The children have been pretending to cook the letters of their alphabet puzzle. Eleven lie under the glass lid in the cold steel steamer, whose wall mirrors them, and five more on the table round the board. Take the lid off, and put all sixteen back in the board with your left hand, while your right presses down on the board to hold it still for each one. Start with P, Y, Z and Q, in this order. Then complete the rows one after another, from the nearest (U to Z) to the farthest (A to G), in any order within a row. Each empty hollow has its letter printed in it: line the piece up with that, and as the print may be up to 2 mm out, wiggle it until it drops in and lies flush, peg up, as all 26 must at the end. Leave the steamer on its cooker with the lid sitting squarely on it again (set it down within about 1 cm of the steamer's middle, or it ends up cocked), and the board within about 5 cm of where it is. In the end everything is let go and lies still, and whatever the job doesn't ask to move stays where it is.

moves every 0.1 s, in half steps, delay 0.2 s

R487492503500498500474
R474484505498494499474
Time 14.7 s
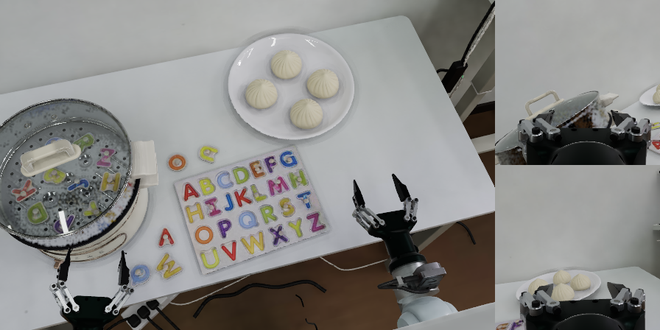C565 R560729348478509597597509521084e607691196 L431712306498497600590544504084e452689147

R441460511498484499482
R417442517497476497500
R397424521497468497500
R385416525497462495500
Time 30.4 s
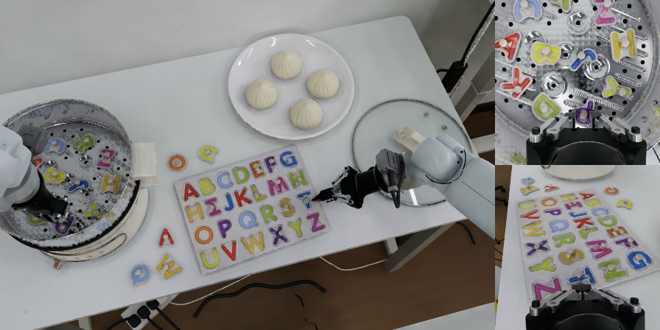C565 R533765348428570497496500600000e626671279 L407731322500600499598500478016e424582272

R502504499 L500500500500500500493
R502504499 L500500500500500500493
R502506499 L500486500
R502506499 L498472499
R502504499 L501430502496516501493
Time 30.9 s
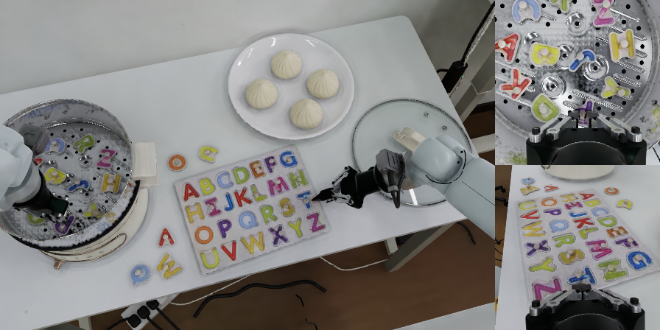C565 R533765348428570497496500600000e626671279 L407730322499600499597500478008e424581272

R502504499 L503400503491530502493
R502506499 L531390515488546505493
R502506499 L556396515488556507493
R502504499 L585432517488560507493e561466498
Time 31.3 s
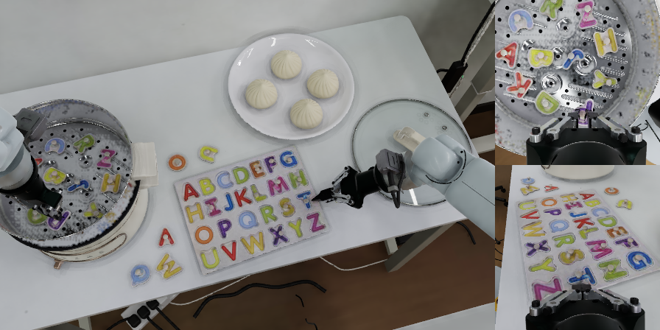C565 R533765348428570497496500600000e626671279 L409717321499600493593499463008e428575269

R502504499 L595462518487560509493e552484506
R502506499 L605492512488560507493
R502506499 L602500513490562506493
R502504499 L593512509492562506493e525508515
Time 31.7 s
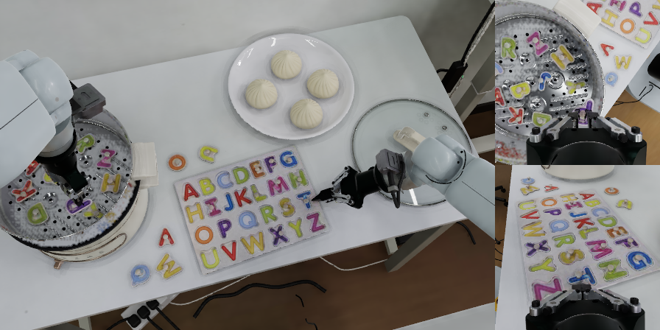C565 R533765348428570497496500600000e626671279 L424705324488598487569499428009e440569269

R502504499 L590522510494562507493e496518514
R502506499 L592538506496562501493
R502506499 L590546504494562498493
R502504499 L578554503494562498493e486540527
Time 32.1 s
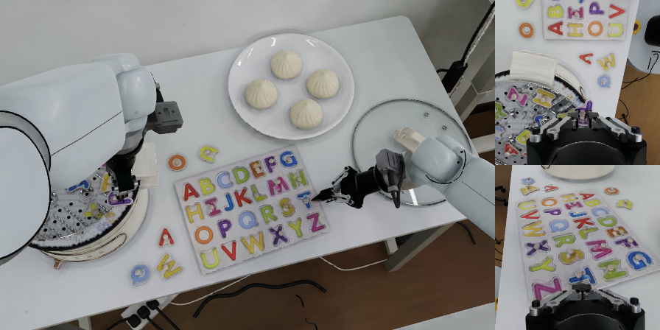C565 R533765348428570497496500600000e626671279 L439707327478597489536498407009e445570272

R502504499 L577562500495562495493e481546530
R502506499 L571570497494562490493
R502506499 L566574500494562490493
R502504499 L560578500492560490493e484566535
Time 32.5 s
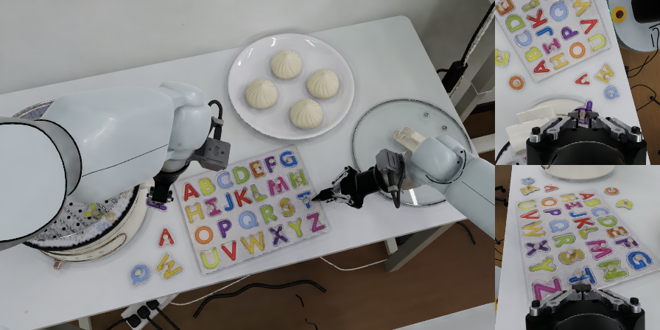C565 R533765348428570497496500600000e626671279 L455717329475597498491495401009e444577278

R502504499 L565580499491560489493e480576536
R502506499 L566586501489558487493
R502506499 L572590503487558486493
R502504499 L569598506486554490493e484626535
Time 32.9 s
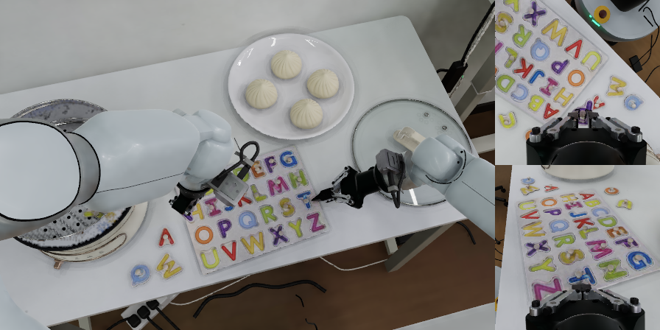C565 R533765348428570497496500600000e626671279 L469734330484599503443493418009e442592285

R502504499 L569604504484550491493e481648530
R502506499 L549592501488534491493
R502506499 L527574501493518494493
R502504499 L507544504498508499493e489564501
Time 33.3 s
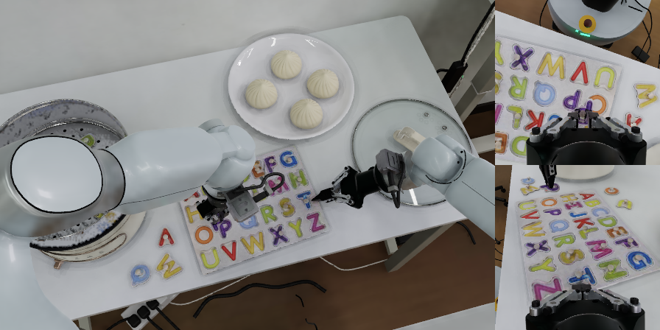C565 R533765348428570497496500600000e626671279 L480751331490599498417491445009e440612291

R502504499 L504528499e480552497
R502506499 L502512501
R502506499 L499504502
R502504499
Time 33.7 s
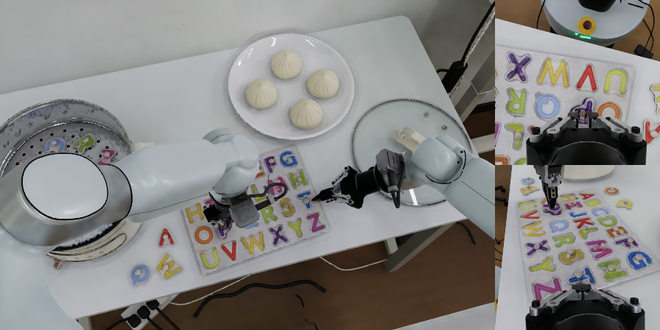C565 R533765348428570497496500600000e626671279 L484762331492600496413491452009e438626292

R502504499
R502506499
R502506499
R502504499
R502504499
R502506499
R502506499
R502504499
R502504499
R502506499
R502506499 L500502500
R502504499 L502506501504500501493
R502504499 L502506499e481524493
R502506499 L504506495e475530491
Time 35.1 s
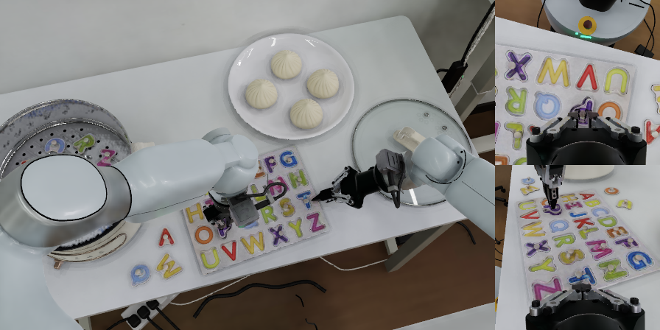C565 R533765348428570497496500600000e626671279 L483763332492600497413491451009e438628291

R502506499 L505506495
R502504499 L504504499
R502504499
R502506499 Le487520494
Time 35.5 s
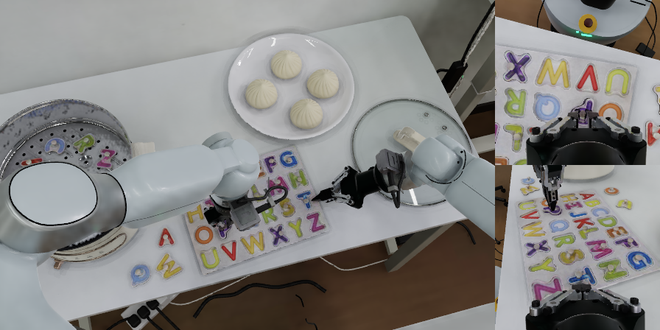C565 R533765348428570497496500600000e626671279 L483764331492600498413492452009e435631290

R502506499 L502502501e483524493
R502504499 L505504497
R502504499 L501502502
R502506499 L501500504
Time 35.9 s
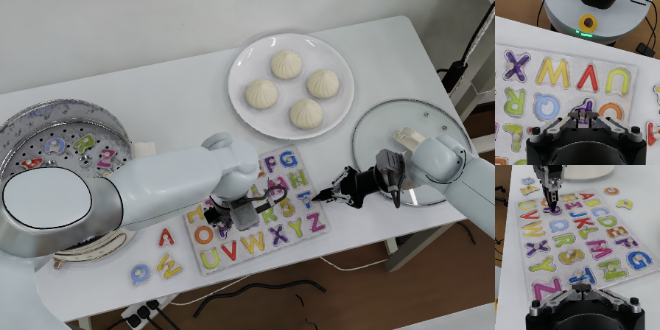C565 R533765348428570497496500600000e626671279 L483764331492600498413492452009e433634290

R502506499 L503500503
R502504499 L505500497e487518494
R502504499 L502500501501500498493e482520491
R502506499 L499502502501500496493
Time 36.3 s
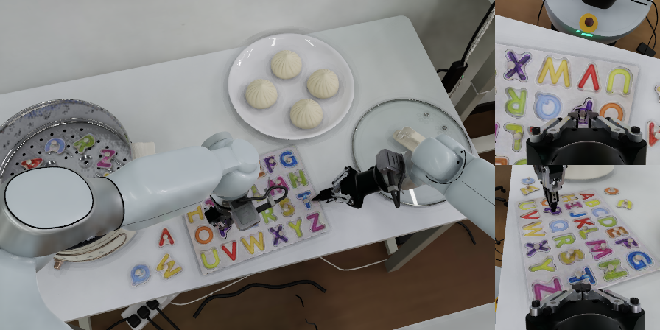C565 R533765348428570497496500600000e626671279 L484764332492600498413492452009e433634290

R502506499 L500502500504500495493
R502504499 L501502496504500495493
R502504499 L501502498504500495493
R502506499 L499502502504500495493
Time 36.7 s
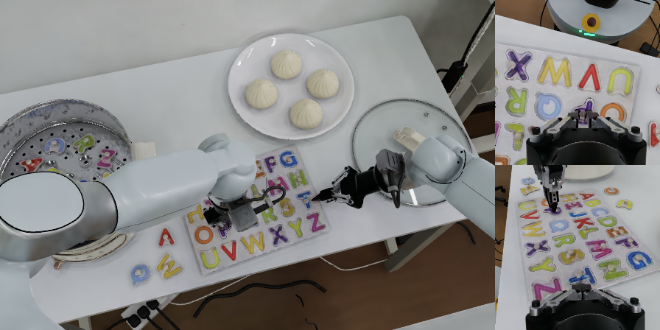C565 R533765348428570497496500600000e626671279 L484764332494600499413495451009e431636289

R502506499
R502504499
R502504499
R502506499
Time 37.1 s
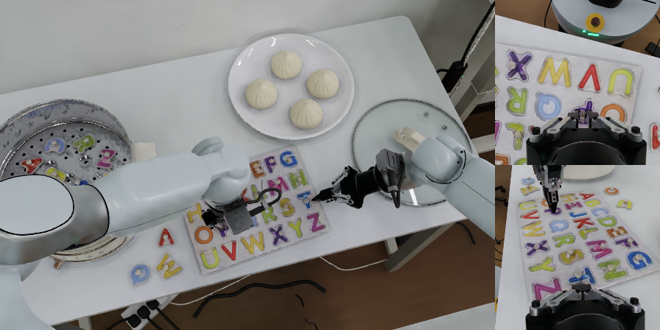C565 R533765348428570497496500600000e625671279 L484765332497600501413498451009e429636288

R502506499
R502504499
R502504499
R502506499
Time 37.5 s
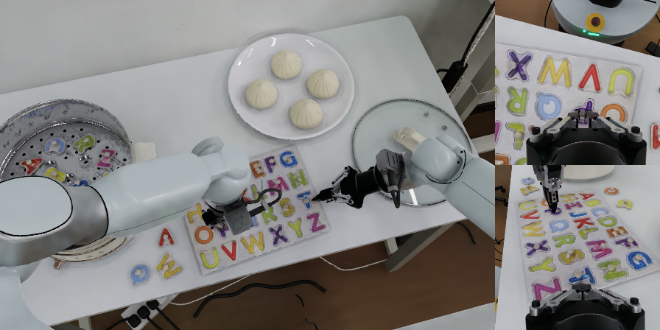C565 R533765348428570497496500600000e625671279 L484765332497600501413498451009e428636287

R502506499
R502504499
R502504499
R502506499
R502506499
R502504499 L500500500500500500518
R502504499 L500500500500500500518
R502506499 L500500500500500500514
R502506499
R502504499
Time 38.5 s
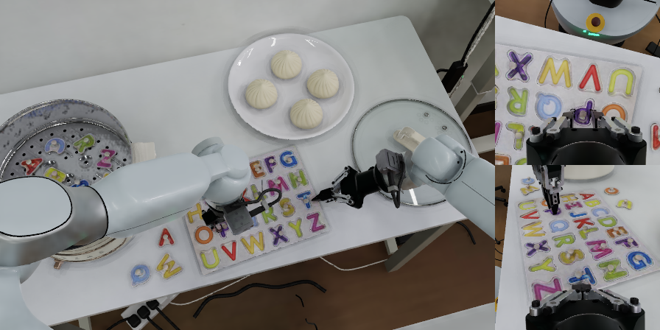C565 R533765348428570497496500600000e625671279 L484765332497600501413498451023e428636287

R502504499
R502506499
R502506499 L498486499
R502504499 L500472500
R502504499 L491432502499494498500
R502506499 L484404504495486496500
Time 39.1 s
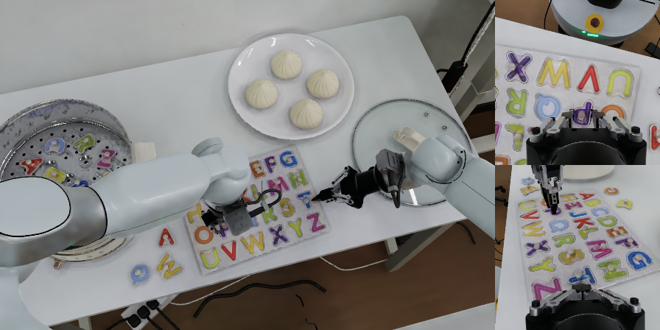C565 R533765348428570497496500600000e625671279 L484764331497600501413498451025e427635287

R502506499 L455388506493478494500
R502504499 L439386504492472492500
R502504499 L420386503489466489500
R502506499 L424388504489464487500
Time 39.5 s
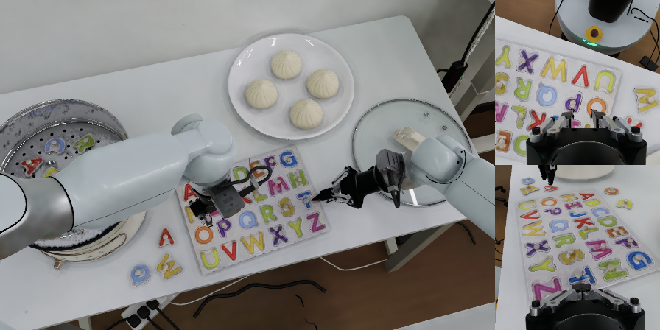C565 R533765348428570497496500600000e625671279 L478746330500600495419497441025e419626283

R502506499 L422390504490460485500
R502504499 L423390502490458483500
R502504499 L412396503492458483500
R502506499 L403404505493458481500e445454427
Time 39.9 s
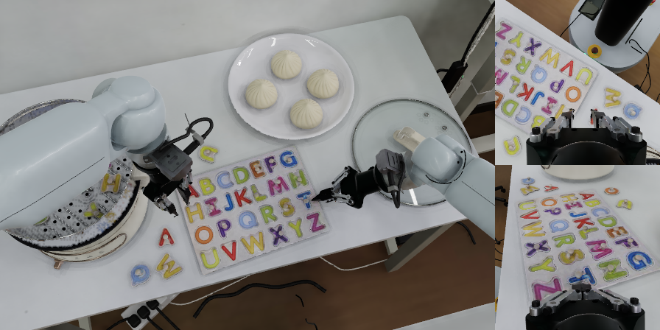C565 R533765348428570497496500600000e625671279 L464727329511599488435498424025e405618273

R502506499 L391424503495456482500e450462426
R502504499 L375442503496458484500
R502504499 L370480498497460482500
R502506499 L370506498497462482500
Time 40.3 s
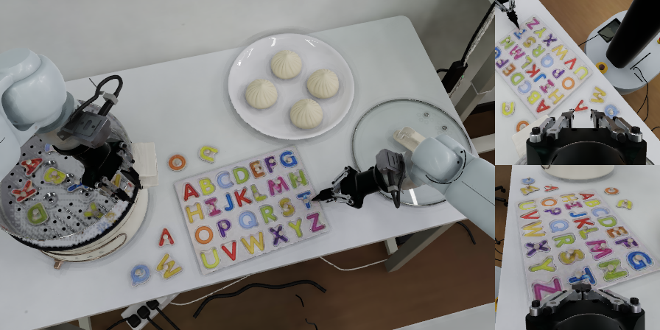C565 R533765348428570497496500600000e625671279 L443707328530595488464499407025e392611257

R502506499 L396554494496468484500e479520469
R502504499 L424590496497472487500e490528491
R502504499 L458592493498482493500
R502506499 L481576495499488496500
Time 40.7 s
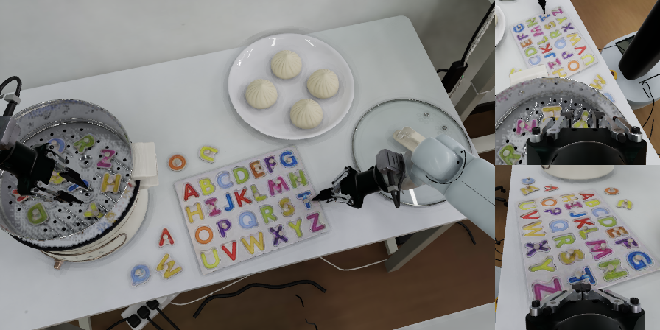C565 R533765348428570497496500600000e625671279 L422709328543590495485501401025e385614247

R502506499 L498544501
R502504499 L500528500
R502504499 L501510502
R502506499
